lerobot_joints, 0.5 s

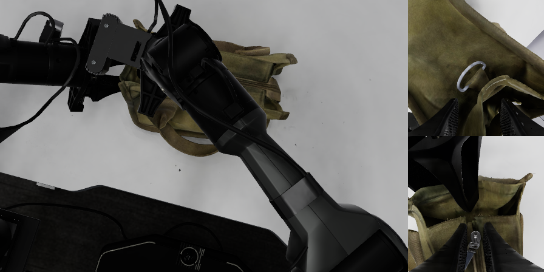R joints 54 120 -113 -4 65 -32, 313 102 215, 27 30 -92, 96 -9 25, 13. L joints 1 88 -39 -80 53 1, 300 141 178, 33 -78 -54, 71 -16 68, 37. Camera 101 -28 863, 19 5 -98, 27 -96 0
{"right_j1.pos": 53.6, "right_j2.pos": 119.7, "right_j3.pos": -113.2, "right_j4.pos": -4.2, "right_j5.pos": 64.8, "right_j6.pos": -32.3, "right_grip.pos": 13, "left_j1.pos": 0.9, "left_j2.pos": 87.8, "left_j3.pos": -38.5, "left_j4.pos": -80.1, "left_j5.pos": 53.1, "left_j6.pos": 0.7, "left_grip.pos": 37}

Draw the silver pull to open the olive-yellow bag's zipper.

{"right_j1.pos": 53.5, "right_j2.pos": 119.5, "right_j3.pos": -112.7, "right_j4.pos": -4.2, "right_j5.pos": 64.5, "right_j6.pos": -32.4, "right_grip.pos": 0, "left_j1.pos": 0.9, "left_j2.pos": 87.9, "left_j3.pos": -38.4, "left_j4.pos": -80.1, "left_j5.pos": 53.0, "left_j6.pos": 1.0, "left_grip.pos": 0}
